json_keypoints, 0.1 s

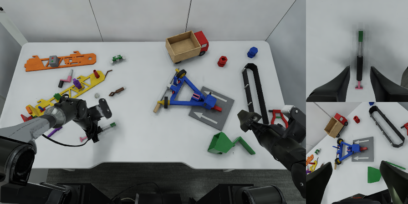R 195 -275 259, 70 12 -70, -34 -80 -48, 90. L 239 232 47, 1 -5 -100, -89 -45 2, 37. Camera 2 -3 847, 40 2 -92, 1 -100 -2
{"right": {"points": [111.1, -289.7, 342.9, 214.1, -230.6, 285.3, 176.3, -319.1, 232.0]}, "left": {"points": [238.6, 237.9, 166.8, 213.7, 218.8, 47.5, 264.8, 244.7, 46.5]}}

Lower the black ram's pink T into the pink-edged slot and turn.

{"right": {"points": [111.0, -289.8, 342.7, 214.0, -230.7, 285.2, 176.3, -319.2, 231.7]}, "left": {"points": [238.6, 235.0, 150.9, 214.1, 215.9, 31.4, 266.0, 241.5, 30.7]}}
